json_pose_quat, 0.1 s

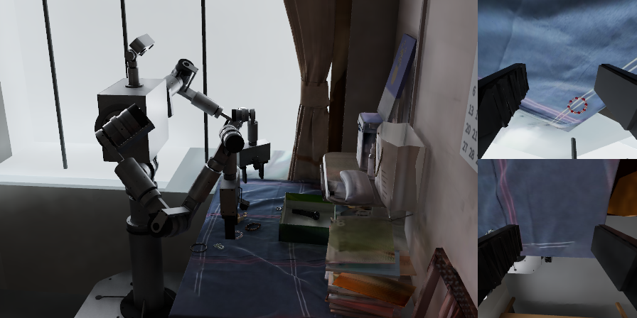R 349 -437 212, 2 4 -100, 2 -100 -4, 72. L 361 231 105, 0 19 -98, -87 -49 -9, 68. Camera 512 -1773 921, -10 93 -34, 99 11 0
{"right": {"position": [0.349, -0.437, 0.212], "rotation": [0.019, -1.000, -0.010, -0.010], "gripper": 0.072}, "left": {"position": [0.361, 0.231, 0.105], "rotation": [0.081, -0.861, 0.500, 0.048], "gripper": 0.068}}

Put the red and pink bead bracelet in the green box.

{"right": {"position": [0.348, -0.435, 0.211], "rotation": [0.019, -1.000, -0.010, -0.009]}, "left": {"position": [0.316, 0.274, 0.086], "rotation": [0.106, -0.830, 0.537, 0.108], "gripper": 0.069}}
